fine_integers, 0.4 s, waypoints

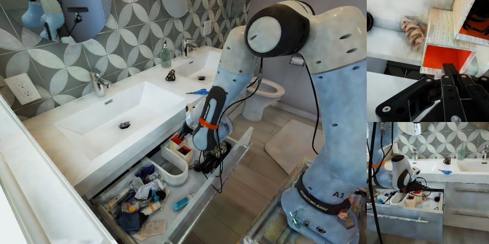R 579 71 -138, 51 7 -86, -33 94 -12, 0. Camera 55 500 520, 58 -50 -64, -65 -76 0
57873,7063,-13831,-4742,25587,-337,0

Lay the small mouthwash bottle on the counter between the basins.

48188,11196,-8642,-10485,26085,147,4000
